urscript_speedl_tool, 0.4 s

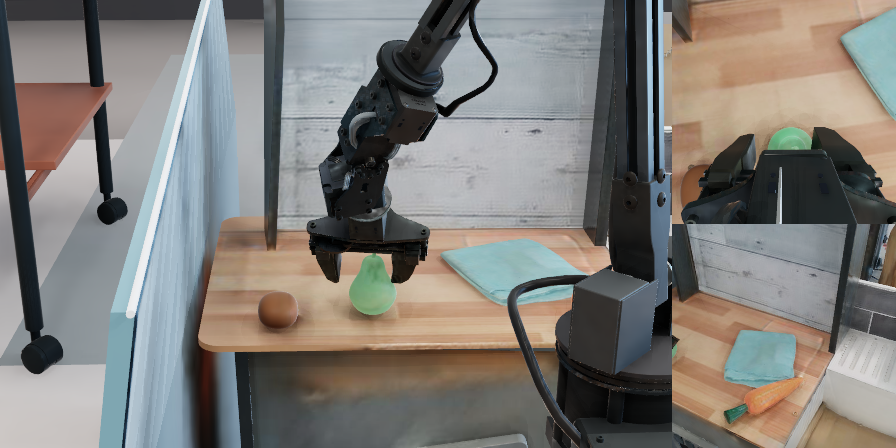R 25 360 800, 7 84 54, 99 0 -13, 45. Camera 403, 0 37 93, 100 0 0

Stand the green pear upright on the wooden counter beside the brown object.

speedl(in_tool([-0.011, 0.001, 0.019, 0.00, 0.00, 0.00]), a=5)
rq_move(0)
